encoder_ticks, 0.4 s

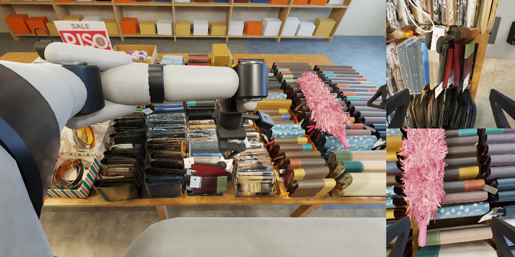R joints -3 57 35 -109 32 81 -33, 504 -523 267, 58 -4 -82, -6 -100 0, 89. L joints -64 17 -73 -110 14 86 -49, 409 -37 193, 0 0 -100, -100 -6 0, 89. Torso joints 658. Base. Camera 64 62 625, 68 -1 -73, 0 -100 1
2014,2701,2446,812,2411,2969,1667,89,1325,2238,1217,796,2202,3023,1495,89,658,0,0,2048

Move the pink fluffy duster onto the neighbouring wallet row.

2014,2701,2446,812,2411,2969,1667,89,1325,2238,1217,796,2202,3024,1495,89,658,17,10,2048
